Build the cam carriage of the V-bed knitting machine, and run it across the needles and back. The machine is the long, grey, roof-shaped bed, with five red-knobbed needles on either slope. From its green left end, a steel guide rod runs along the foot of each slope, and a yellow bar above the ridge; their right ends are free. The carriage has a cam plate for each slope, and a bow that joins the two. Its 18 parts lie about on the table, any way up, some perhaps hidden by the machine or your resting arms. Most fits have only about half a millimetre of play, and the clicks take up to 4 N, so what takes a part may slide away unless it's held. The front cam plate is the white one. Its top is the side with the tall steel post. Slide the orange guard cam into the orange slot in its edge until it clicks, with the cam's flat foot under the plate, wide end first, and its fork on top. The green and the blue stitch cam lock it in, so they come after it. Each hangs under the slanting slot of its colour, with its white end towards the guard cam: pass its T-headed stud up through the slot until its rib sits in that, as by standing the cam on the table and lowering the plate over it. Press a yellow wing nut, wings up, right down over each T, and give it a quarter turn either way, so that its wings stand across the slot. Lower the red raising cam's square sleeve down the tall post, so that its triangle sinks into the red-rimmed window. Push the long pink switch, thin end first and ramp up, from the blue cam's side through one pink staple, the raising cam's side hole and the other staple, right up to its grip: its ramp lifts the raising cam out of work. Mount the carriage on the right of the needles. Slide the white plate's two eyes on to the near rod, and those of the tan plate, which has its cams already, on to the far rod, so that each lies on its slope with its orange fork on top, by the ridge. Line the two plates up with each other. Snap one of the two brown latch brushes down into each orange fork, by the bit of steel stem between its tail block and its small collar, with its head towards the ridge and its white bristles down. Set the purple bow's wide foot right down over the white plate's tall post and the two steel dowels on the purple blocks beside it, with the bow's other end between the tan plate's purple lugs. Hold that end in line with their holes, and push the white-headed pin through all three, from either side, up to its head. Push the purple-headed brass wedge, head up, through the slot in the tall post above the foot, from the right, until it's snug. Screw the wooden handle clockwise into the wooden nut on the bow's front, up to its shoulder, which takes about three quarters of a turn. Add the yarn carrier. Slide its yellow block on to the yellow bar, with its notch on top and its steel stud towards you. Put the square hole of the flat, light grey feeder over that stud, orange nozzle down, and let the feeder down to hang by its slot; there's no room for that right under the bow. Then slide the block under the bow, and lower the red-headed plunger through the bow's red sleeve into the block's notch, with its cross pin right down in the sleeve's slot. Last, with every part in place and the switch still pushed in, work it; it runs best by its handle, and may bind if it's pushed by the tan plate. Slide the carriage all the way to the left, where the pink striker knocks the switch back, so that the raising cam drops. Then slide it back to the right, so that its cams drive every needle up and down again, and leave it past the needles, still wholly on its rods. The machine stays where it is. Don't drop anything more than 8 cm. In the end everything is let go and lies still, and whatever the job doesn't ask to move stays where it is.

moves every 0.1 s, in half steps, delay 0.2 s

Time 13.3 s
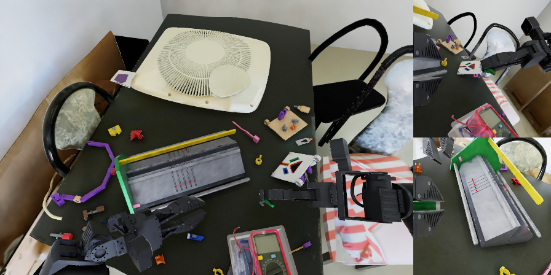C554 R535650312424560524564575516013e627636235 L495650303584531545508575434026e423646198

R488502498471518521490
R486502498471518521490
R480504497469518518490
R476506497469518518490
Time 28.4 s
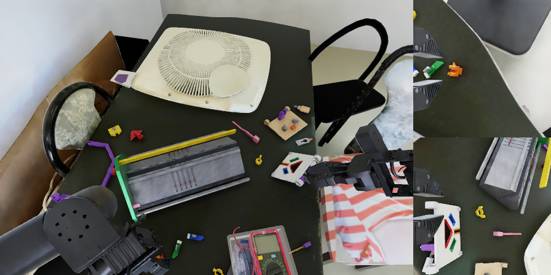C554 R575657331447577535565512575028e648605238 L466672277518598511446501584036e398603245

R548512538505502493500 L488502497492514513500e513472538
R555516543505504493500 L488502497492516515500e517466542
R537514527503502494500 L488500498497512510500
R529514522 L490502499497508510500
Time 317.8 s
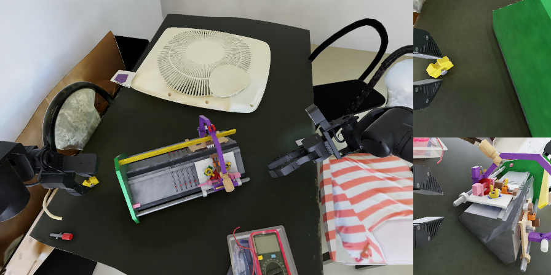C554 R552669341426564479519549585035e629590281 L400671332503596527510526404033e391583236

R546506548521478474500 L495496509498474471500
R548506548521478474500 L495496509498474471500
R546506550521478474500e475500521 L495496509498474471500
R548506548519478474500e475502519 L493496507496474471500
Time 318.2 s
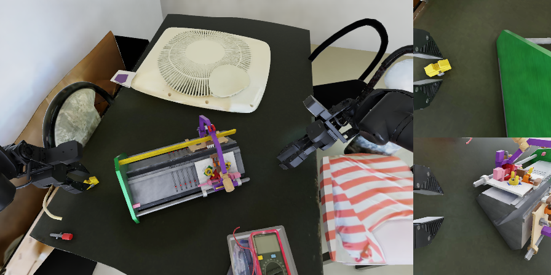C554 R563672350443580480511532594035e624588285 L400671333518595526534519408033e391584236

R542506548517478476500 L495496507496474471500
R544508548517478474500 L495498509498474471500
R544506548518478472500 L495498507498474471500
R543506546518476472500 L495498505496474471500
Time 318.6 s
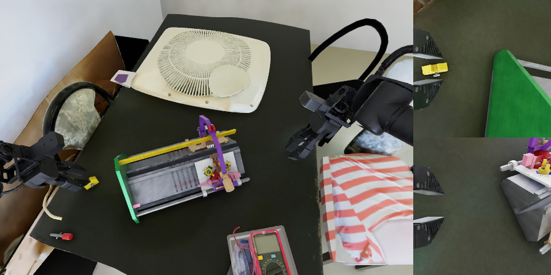C554 R574674360462591483500518598035e619587289 L399670334533590529554507416033e391585237

R541506545517476474500 L498498504498486484500
R541508541517478474500 L496502501
R523504525510488483500
R517504522508490485500
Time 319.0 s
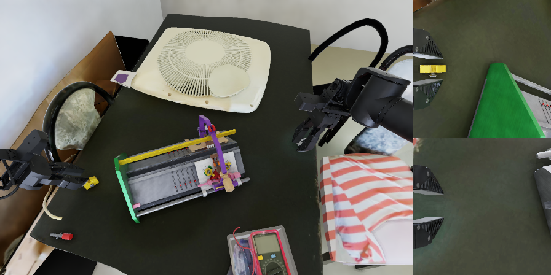C554 R582675367481598489488509599035e615586291 L398670335539587531561501421033e391587238

R523506527510486483500 L504498502
R521506527510486483500 L504498502
R512502518505492489500 L504498502
R506502515505494491500 L504498502
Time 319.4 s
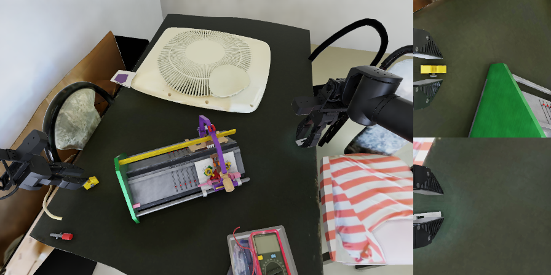C554 R587677372493600494480504598035e612586293 L398670335539587531561501421033e391587238

R508502515505494491500 L504498502
R508502513505492491500
R508502513505492493500
R506502513505494493500
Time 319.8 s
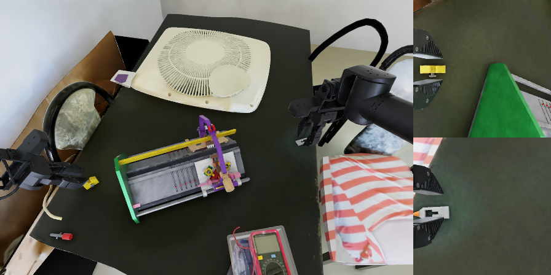C554 R589677374499600497476503597035e610586294 L398670335539587531561501421033e391587238

R508502513505494491500
R504500513505494493500
R501500508
R498498504
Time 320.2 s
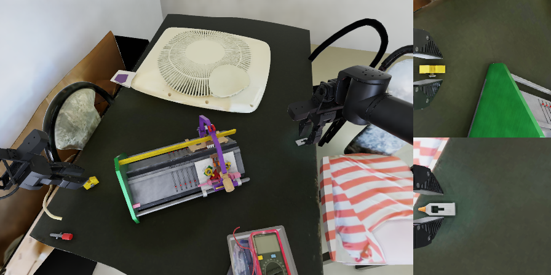C554 R591678376505600500472501596035e609586294 L399670335539587531561501421033e391587238

hold
R498498504
hold
hold
hold
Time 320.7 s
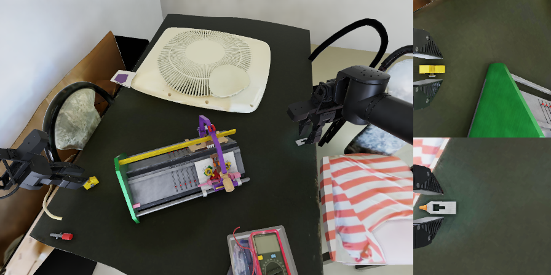C554 R591678377505600500472501596035e609586295 L399670335539587531561501421033e391587238

hold
hold
hold
hold
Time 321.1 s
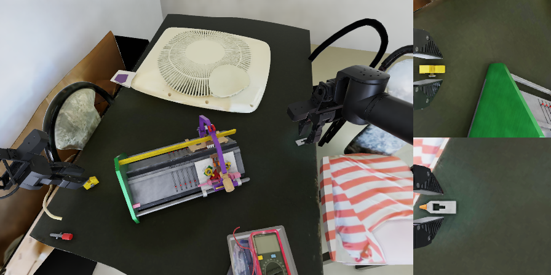C554 R590678377505600501472501596035e608586295 L399670335539587531561501421033e392587238

R500514502500502500495 L507516507500500500493
R498530502500504500495 L515532512500500500493
R498526498 L511526507498500500495
R499522496 L506524503
R500518498 L505524507
R498516498 L505522505
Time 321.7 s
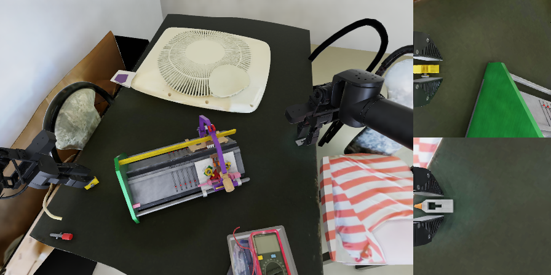C554 R591682377506600501473501596031e606588295 L401674337540586531561500421028e393588241

R500508498 L504518502
L504518502
L506518503
L500512502
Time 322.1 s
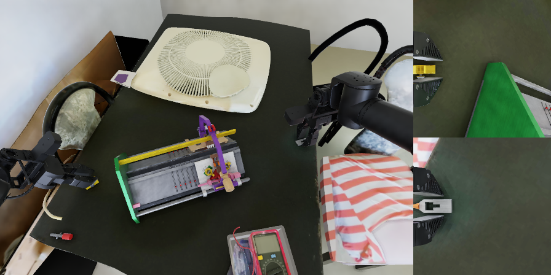C554 R591684377506600501473501596031e606589295 L403677338540586531561500421028e394589243

L500512502
L502514502
L504516502
L502516502
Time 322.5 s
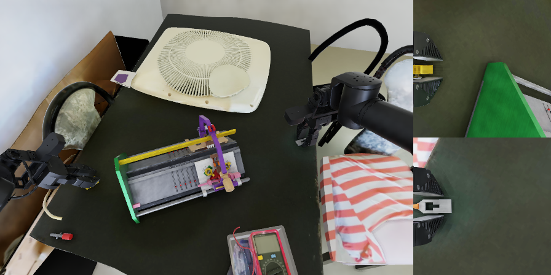C554 R590684377506600501473501596031e606589295 L404679339540586531561500421028e395590244

L500510502
L498504500
hold
hold
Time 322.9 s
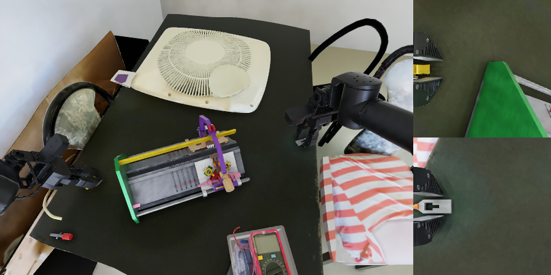C554 R591684377505600501473501596031e606589295 L405681340540586531561500421028e395591245

hold
L498502500
L498502500
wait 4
R498500502 L498502498500498500473
L498502498500498500473
R498500502502498500469 L498500498500500500481
R498500502502498502469 L498500498500500500488
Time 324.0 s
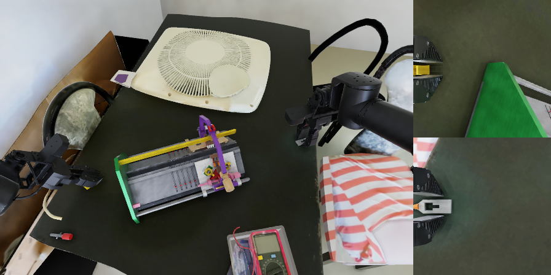C554 R590684377505600501473501596026e606589295 L405681340540586531561500421014e395591245

R500500500500500500478 L498502498500500500488
R502500500500500500479 L498502498500500500488
R500500500500500500479
R500500500500500500479
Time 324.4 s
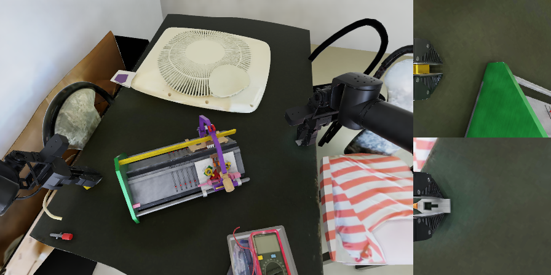C554 R590684377505600501473500596021e607588295 L405681340540586531561500421014e395590245

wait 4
R495482495502502502490 L498482498
R489464493501502504490 L498462498
R482460498506504515490 L512440514496502501490
R479468503509506521490 L527430528494506503490
R486474502509508523490 L536424537496508503490
R480476501509508523490 L536428535496508501490
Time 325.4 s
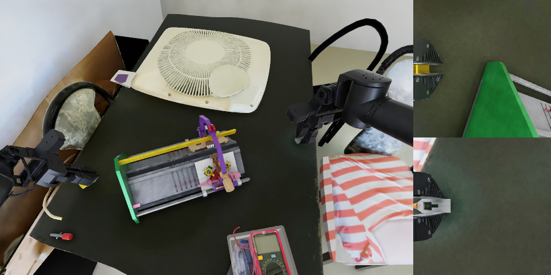C554 R587678376496600505476494597021e613586292 L406673340539588527561498420014e395587245

R478480499509508523490 L540432533496508501490
R478482495507508523490 L542434534496508501490
R489490495504506515490 L528454522
R488492497504506515490 L528458522500504500490e512494518
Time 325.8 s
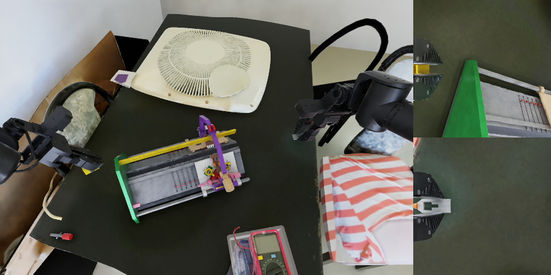C554 R582674376479597512484485597021e621585288 L413660346539590521556495417014e398583251

R479490493508506519490 L538452521496504498490
R479488491507508523490 L557440531499508496490
R487492492504504515490 L536460521
R487494492504504515490 L534462518500504498490
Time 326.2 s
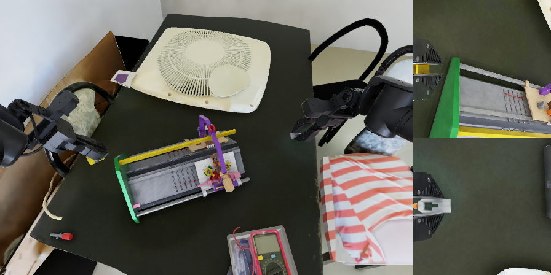C554 R579672376468593518491479597021e626586284 L420652349541590518553493416014e401580255

R477490491506506519490 L546456520498504498490
R477492487505508523490 L563444528501506496490
R485496490504504515490e519514480 L540462519
R485498488504506515490e519516478 L538466517501504496490
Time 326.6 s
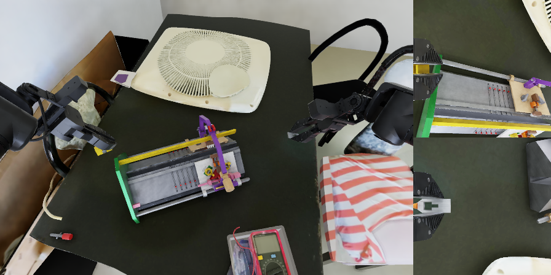C554 R575670374456587523499474597021e631588279 L429644353543589516550491414014e405577260

R475494487505508521490 L552462519501504494490
R476494483505508523490 L570452523503506494490
R485498488502504512490 L542468515
R486498486502504514490 L544472516502504496490e516502516
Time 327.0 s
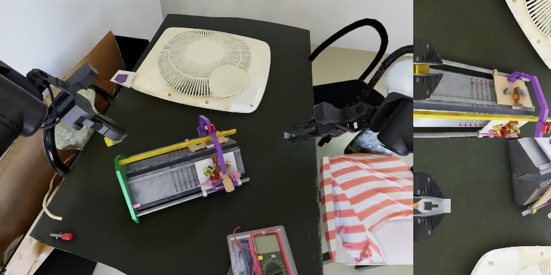C554 R571669372447580529508471595021e635589275 L437639356545588515548490413014e408575263

R476494485505508521490 L556468517503504494490
R478498479505510523490 L574460519503508492490
R484500484500504514490 L549472512501506494490
R484500484500506514490 L547476512503504494490
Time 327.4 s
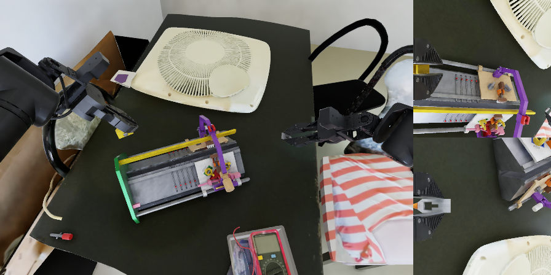C554 R567667370439571534517469594021e638591271 L447634359548586515545490411014e411575266

R476494485503508521490 L559474515505502495490
R475498477505508523490 L577468516505506493490
R486502484502506512490 L549476510503504494490
R484502482500506514490 L547480512503504494490
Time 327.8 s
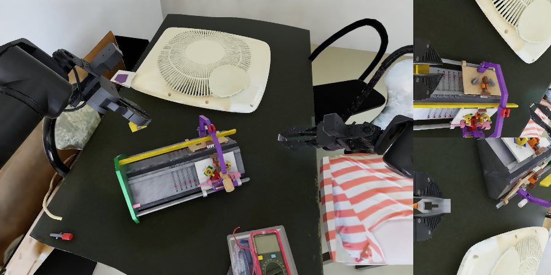C554 R563666367432561540526470592021e640592267 L459629362553584515542490410014e415574270

R478498481501510520490 L561480514505504495490
R475502475503510523490 L579476514505506493490
R484504480500506512490 L550482506503502494490
R485504478500506512490 L549486508503502494490e513512512
